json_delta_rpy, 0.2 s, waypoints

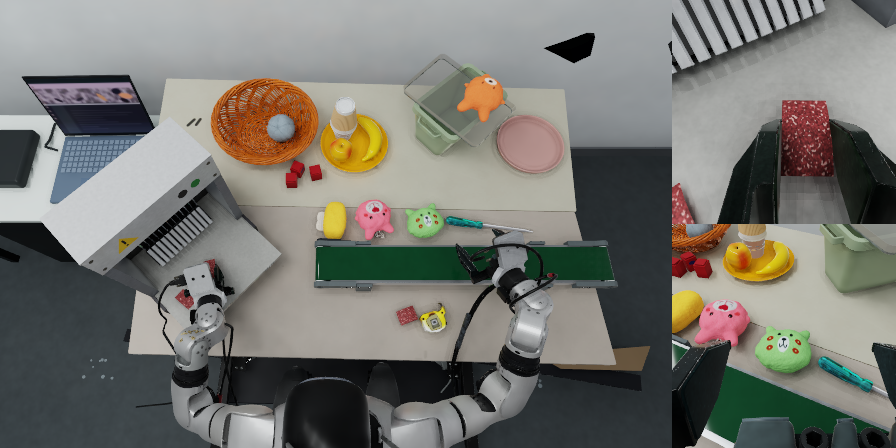R 351 -293 226, 84 34 -43, 38 -93 -1, 82. L 318 282 109, 82 24 -52, 28 -96 0, 25. Camera 79 -5 1034, 36 0 -93, 0 -100 0

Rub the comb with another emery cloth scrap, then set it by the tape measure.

{"right": {"position": {"x": 0.1, "y": 0.1, "z": 0.4}, "rotation": {"roll": 0.7, "pitch": 0.2, "yaw": 0.0}}, "left": {"position": {"x": 2.0, "y": 2.0, "z": 6.0}, "rotation": {"roll": -0.4, "pitch": -1.1, "yaw": 1.3}, "grip": 0.00}}
